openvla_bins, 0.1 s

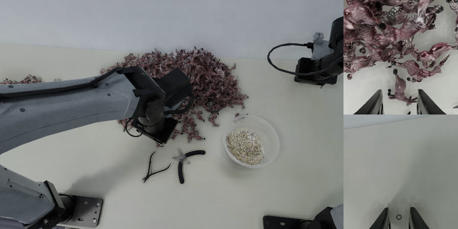R 427 -120 614, 12 5 99, 98 17 -12, 20. L -39 57 542, 6 40 91, 87 43 -25, 34. Camera 548, -5 -40 -91

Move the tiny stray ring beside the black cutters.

128 128 128 128 128 128 48 127 130 131 126 126 129 85
